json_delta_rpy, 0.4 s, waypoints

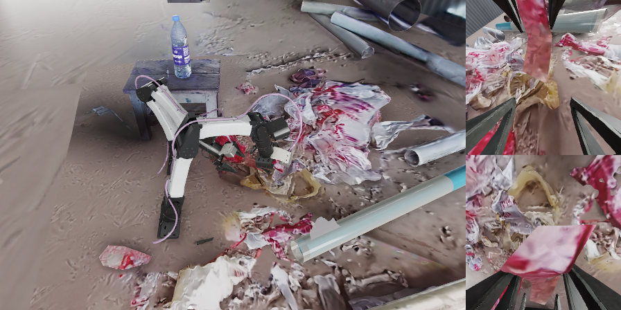R 401 -52 184, 26 15 -95, -36 -90 -24, 54. L 274 15 140, 82 -26 -50, -45 -84 -30, 78. Camera 214 -970 1075, 3 74 -67, 100 -5 -1

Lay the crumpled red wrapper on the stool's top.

{"right": {"rotation": {"roll": 0.0, "pitch": 0.1, "yaw": 0.1}, "grip": 0.53}, "left": {"position": {"x": 35.2, "y": -19.1, "z": 26.2}, "rotation": {"roll": -4.4, "pitch": -3.8, "yaw": 0.8}}}
